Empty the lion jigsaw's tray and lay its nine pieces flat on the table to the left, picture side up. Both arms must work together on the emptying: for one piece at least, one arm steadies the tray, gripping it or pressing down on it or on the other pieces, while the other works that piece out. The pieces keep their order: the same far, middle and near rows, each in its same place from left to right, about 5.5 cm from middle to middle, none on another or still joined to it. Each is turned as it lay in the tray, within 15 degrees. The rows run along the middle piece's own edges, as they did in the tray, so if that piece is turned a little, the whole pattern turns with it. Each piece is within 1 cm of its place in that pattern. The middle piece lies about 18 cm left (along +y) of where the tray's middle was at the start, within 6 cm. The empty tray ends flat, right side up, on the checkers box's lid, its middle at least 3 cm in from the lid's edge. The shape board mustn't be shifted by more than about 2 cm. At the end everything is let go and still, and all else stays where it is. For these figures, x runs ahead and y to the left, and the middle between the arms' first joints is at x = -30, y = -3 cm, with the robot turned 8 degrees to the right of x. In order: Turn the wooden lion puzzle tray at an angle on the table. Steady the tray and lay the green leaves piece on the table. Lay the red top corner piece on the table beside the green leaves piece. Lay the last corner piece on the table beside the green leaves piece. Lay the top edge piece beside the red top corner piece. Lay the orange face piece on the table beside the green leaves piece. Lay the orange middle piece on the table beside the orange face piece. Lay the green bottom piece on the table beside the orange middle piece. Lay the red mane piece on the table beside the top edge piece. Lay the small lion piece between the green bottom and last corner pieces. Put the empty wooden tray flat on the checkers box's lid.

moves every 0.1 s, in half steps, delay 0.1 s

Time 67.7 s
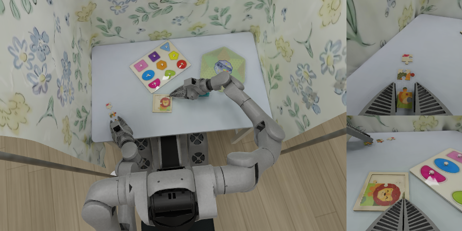C573 R492815377421562503504501600000e591750295 L416813341458561567584499554036e437759201

R502506498 L521492508498504500500e514504505
R502506498 L540496520500512500500
R502506498 L551492533502516500500
R502506498 L568494543500522500500
R502506498 L580494550500526500500
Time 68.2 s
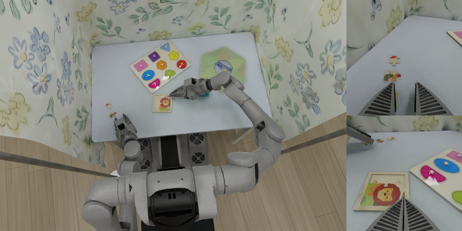C573 R492815377421562503504501600000e591750295 L425812345464562570589499546037e437760204

R502506498 L591494557500528502500
R502506498 L597496560500530502500
R502506498 L600496564500532500500
R502506498 L602496566502534500500
R502506498 L604496564502532500500
